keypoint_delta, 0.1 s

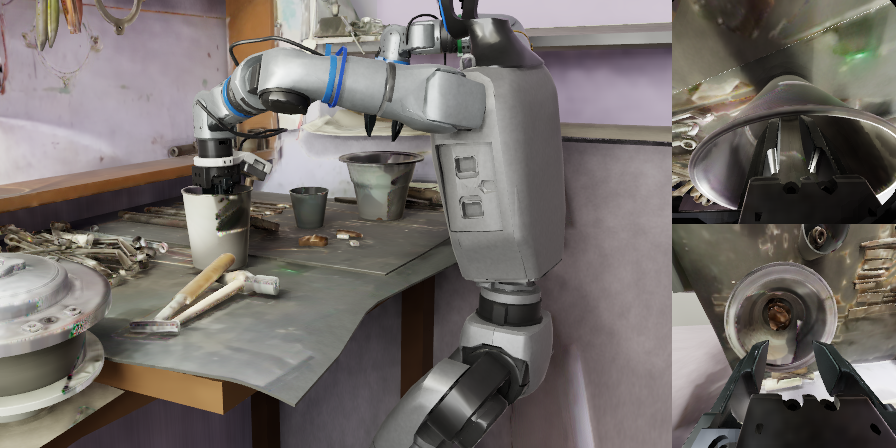R 86 109 1350, -16 99 0, -81 -13 57, 50. L -172 217 1011, 1 100 0, 66 -1 -75, 20. Camera 272, 0 21 98, 100 1 0

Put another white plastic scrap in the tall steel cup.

R500500500504501497497500502 L500502500504499493497499501
